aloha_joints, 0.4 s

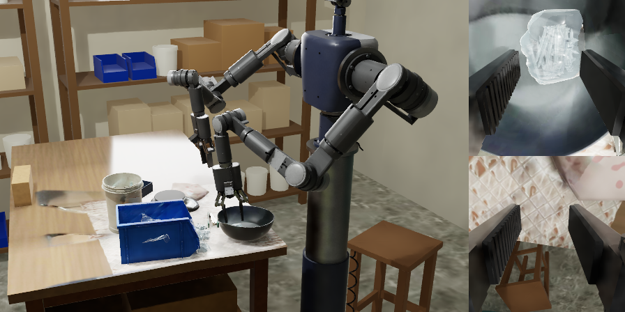R joints -42 74 53 -95 52 128 39, 403 -229 154, -15 -1 -99, 18 -98 -2, 38. L joints -124 -104 153 -81 -32 113 -142, 403 75 59, -13 6 -99, 94 -32 -14, 47. Camera 973 1687 908, -31 -89 -34, -94 33 0
[-2.168, -1.810, 2.674, -1.415, -0.556, 1.972, -2.487, 0.63, -0.732, 1.285, 0.925, -1.651, 0.907, 2.241, 0.674, 0.50]

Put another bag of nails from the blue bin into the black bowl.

[-2.179, -1.782, 2.649, -1.489, -0.577, 2.024, -2.494, 0.65, -0.732, 1.285, 0.925, -1.651, 0.907, 2.241, 0.674, 0.53]
